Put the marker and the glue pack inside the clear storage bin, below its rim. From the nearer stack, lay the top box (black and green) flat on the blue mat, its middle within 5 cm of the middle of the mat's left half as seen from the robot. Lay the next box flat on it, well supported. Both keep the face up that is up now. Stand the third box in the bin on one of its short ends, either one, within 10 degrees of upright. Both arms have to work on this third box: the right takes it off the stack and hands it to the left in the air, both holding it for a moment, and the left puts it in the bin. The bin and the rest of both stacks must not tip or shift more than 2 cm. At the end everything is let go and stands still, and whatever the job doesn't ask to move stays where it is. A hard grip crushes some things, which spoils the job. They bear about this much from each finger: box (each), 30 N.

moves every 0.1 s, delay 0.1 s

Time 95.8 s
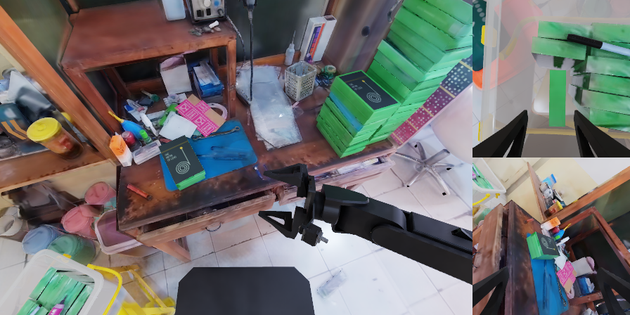C558 R513607292404510525506418557099e625574250 L362675197458590511528502596055e407566163

L501465510502501500518
L500471509503502500510e503483487
L497479505501501501508e503489491
L497485503
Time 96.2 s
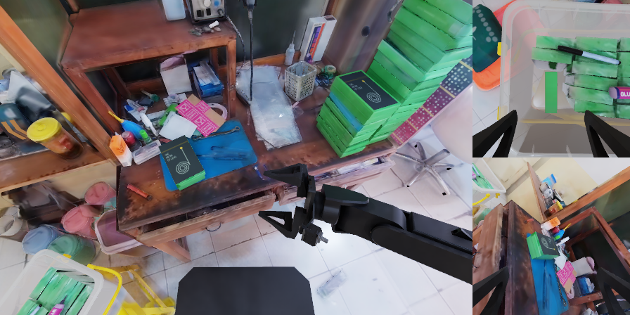C558 R513607292404510525506418557099e625574250 L362663199458590513529500596076e407557157

L502494500
L501496498
L499497497
L499497497
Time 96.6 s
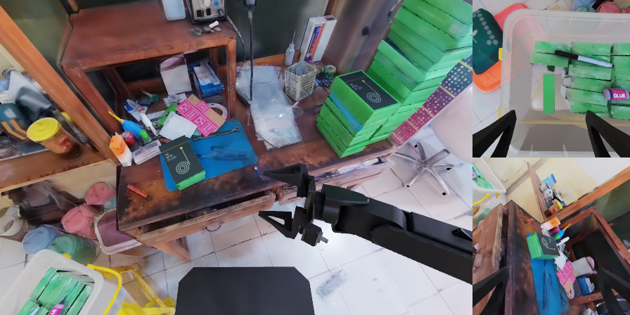C558 R513607292404510525506418557099e625574250 L362661200458590513529500596078e407556156

L499497497
L499497497
L499498497
hold
hold
